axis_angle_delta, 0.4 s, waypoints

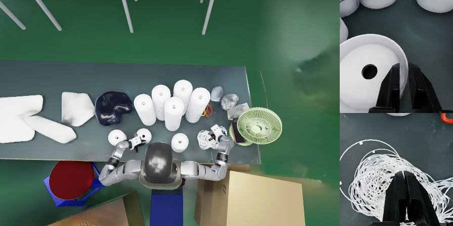R 240 -317 71, 49 37 -79, 58 -82 -2, 1. L 176 122 48, 28 -76 -59, -94 -35 1, 9. Camera -19 -33 1155, 35 -1 -94, 2 -100 1

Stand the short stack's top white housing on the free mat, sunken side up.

right position: -0.2 -0.2 -4.0; rotation: -0.80 0.41 0.44 0.9; gripper: 0.0
left position: 0.0 -1.0 3.0; rotation: 0.23 0.60 0.77 0.3; gripper: 2.6
